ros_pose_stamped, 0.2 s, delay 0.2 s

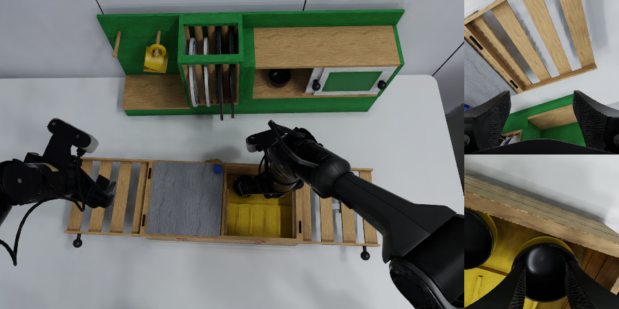R 334 -105 53, 3 1 -100, 26 -97 0, 30. L 340 247 161, 32 -19 -93, 51 86 0, 70. Camera 137 -3 799, 35 -1 -94, -5 -100 0
right_pose: {position: {x: 0.3337, y: -0.1051, z: 0.0532}, orientation: {x: -0.991, y: -0.131, z: -0.017, w: 0.001}}
right_gripper: {position: 0.0299}
left_pose: {position: {x: 0.3402, y: 0.2468, z: 0.1611}, orientation: {x: 0.258, y: 0.947, z: -0.051, w: 0.184}}
left_gripper: {position: 0.0703}

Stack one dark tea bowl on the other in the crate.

right_pose: {position: {x: 0.3408, y: -0.0606, z: 0.0825}, orientation: {x: -0.991, y: -0.130, z: -0.025, w: 0.008}}
right_gripper: {position: 0.0363}
left_pose: {position: {x: 0.3401, y: 0.2465, z: 0.1609}, orientation: {x: 0.257, y: 0.947, z: -0.052, w: 0.184}}
left_gripper: {position: 0.0697}
